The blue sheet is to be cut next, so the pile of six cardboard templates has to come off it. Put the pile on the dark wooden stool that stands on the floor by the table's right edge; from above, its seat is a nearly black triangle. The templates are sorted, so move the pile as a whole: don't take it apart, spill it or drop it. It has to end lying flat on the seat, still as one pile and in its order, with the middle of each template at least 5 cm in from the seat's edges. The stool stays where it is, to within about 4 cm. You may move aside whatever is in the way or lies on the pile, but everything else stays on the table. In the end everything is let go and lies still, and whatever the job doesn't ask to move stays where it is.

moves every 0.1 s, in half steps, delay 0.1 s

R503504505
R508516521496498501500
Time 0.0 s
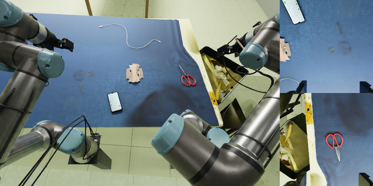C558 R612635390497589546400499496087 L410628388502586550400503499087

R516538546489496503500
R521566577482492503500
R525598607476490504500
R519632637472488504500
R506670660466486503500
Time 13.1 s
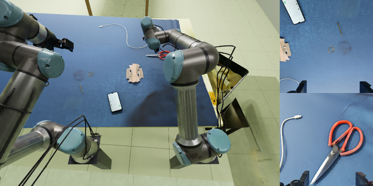C558 R530708482523592530563509423080 L410628388502586550400503499087

R482472484511474484506
R489482488507484490500
R493490494504492495500
R497496495
R497498497
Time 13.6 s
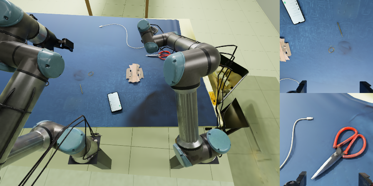C558 R528704480526589538573508432087 L410628388502586550400503499087

hold
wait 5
R496504499501496498500
R481514494503490497500
R458528488507478492500
R430544476510466486500
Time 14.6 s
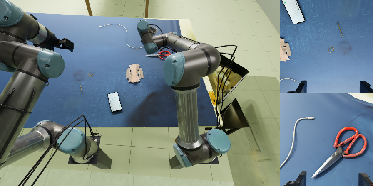C558 R527704480526588539574508433087 L410628388502586550400503499087

R403562462514454479500
R381576443518444474500
R368582424522436469500
R361584406523432465500
R361582389525430464500
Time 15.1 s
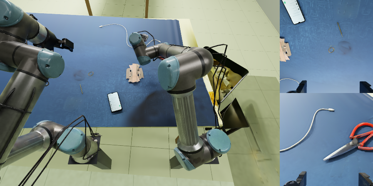C558 R514711475524583551587505451087 L410628388502586550400503499087

R367578376526430462500
R380570368525434464500
R397560366525440465500
R416548374522448469500
R435538392520458475500
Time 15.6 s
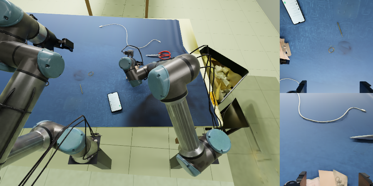C558 R492723456516570570599490488087 L410628388502586550400503499087

R455528416514470479500
R472520444510482486500
R485512466505490491500
R492510483501494496500
R498508493
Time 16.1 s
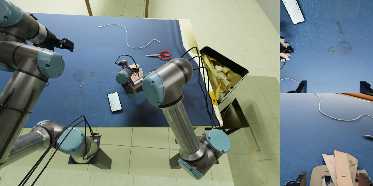C558 R485726444511563577598481501087 L410628388502586550400503499087

R499506496
R501506498
R500504500
hold
hold
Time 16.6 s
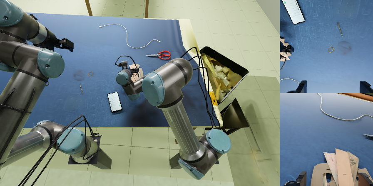C558 R485726443511563577598480503087 L410628388502586550400503499087

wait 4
R502502501
R502506501
R502508499
R502510499
R501510498
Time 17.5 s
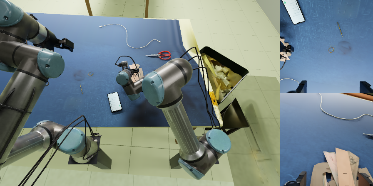C558 R485727443511563577598480503087 L410628388502586550400503499087

R501510498
R501510498
R502508499
R502508499
R502508499
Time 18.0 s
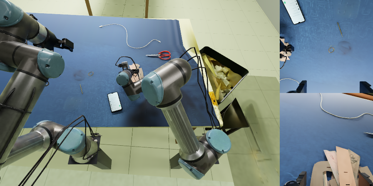C558 R485729443511563577598480503087 L410628388502586550400503499087

R502508499
R501510498
R501510498
R501510498
R501510498
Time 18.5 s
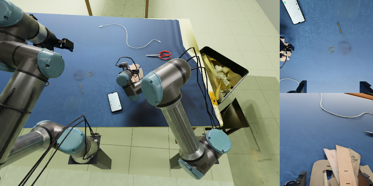C558 R486730443511563577598480503087 L410628388502586550400503499087

R501508498
R501506498
R501504498
hold
hold
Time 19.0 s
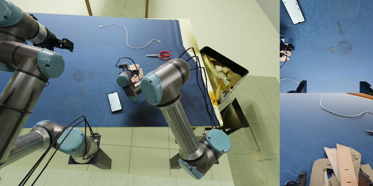C558 R486731443511563577598480503087 L410628388502586550400503499087

hold
hold
hold
R500502500
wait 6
R500502500
hold
hold
hold
hold
hold
R500500500
R504498501
R506498502
R510498503
R513498504
R520498504
R524498505500502500500
R526498505500504500500
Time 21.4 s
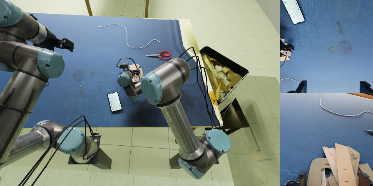C558 R487731444510563577598480503087 L410628388502586550400503499087

R527498506
R529498506500506500500
R531498507500506500500
R532498505501506498500
R532498505501506498500
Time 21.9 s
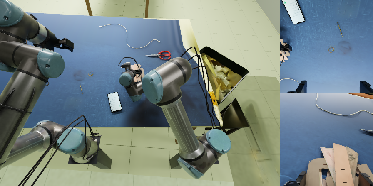C558 R491731444512563577598480501087 L410628388502586550400503499087

R532498503501506498500
R533498501
R531498501500506500500
R532500499
R532498499
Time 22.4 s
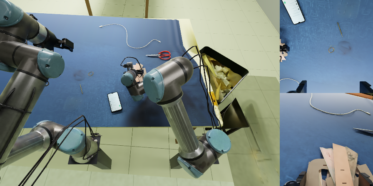C558 R495731445514563576598480498087 L410628388502586550400503499087

R532498499500504500500
R532498499
R532498499500504500500
R532498499
R532498499500504500500
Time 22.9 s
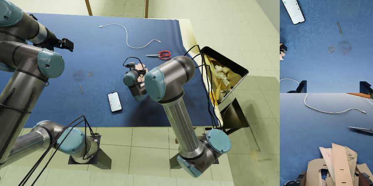C558 R499731445516563576598480496087 L410628388502586550400503499087

R530498498
R530498498500504500500
R530498498
R530498496
R530498496500504500500
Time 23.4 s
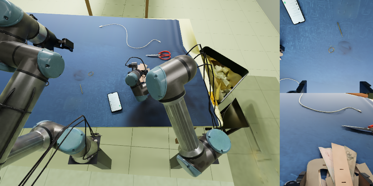C558 R504731444517563576598480495087 L410628388502586550400503499087

R530498496
R530498498
R530498498
R530498498500504500500
R530498496
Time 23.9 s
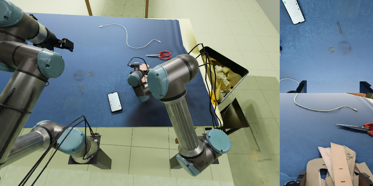C558 R508731444518563576598480493087 L410628388502586550400503499087

R530498496
R532498497
R532498497
R530498498
R530498498
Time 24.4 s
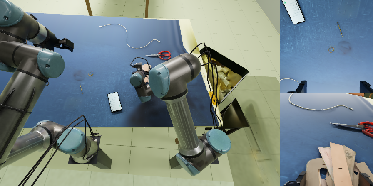C558 R513731444519563575598480492087 L410628388502586550400503499087

R530498498500502500500
R523498498
R521498498
R521498498
R520498497
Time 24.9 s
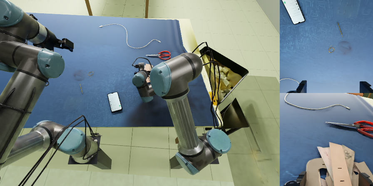C558 R516731443519563575598480491087 L410628388502586550400503499087

R520498497
R518498497
R518498497
R515498498
R515498498
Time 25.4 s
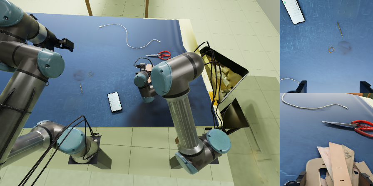C558 R519731443520563575598480491087 L410628388502586550400503499087

R513498498
R513498498
R513498499
R511498499
R511498499500502500500
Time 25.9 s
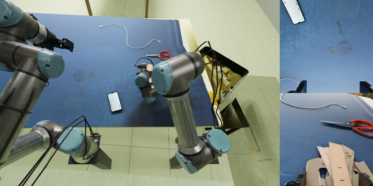C558 R521731443520563575598480491087 L410628388502586550400503499087

R509498498
R509498498
R511498499
R511498499
R511498499
